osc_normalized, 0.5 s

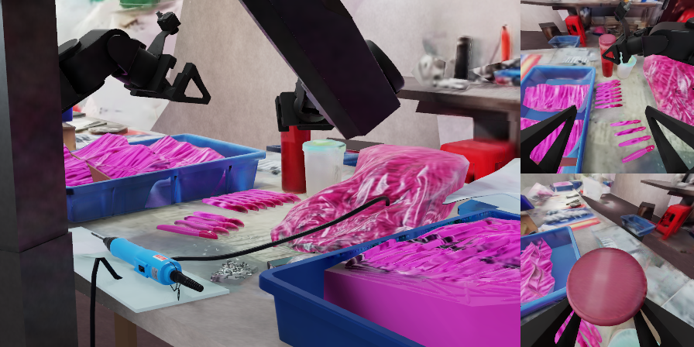R 695 -6 137, 69 54 -47, 61 -79 -1, 60. L 457 102 212, 78 -37 -50, -43 -90 1, 99. Camera -638 -529 342, 89 40 -21, 41 -91 0

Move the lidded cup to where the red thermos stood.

[-0.003, 0.003, -0.003, -0.008, 0.015, 0.002, -0.92, 0.000, 0.000, 0.000, 0.000, 0.000, 0.000, -0.99]
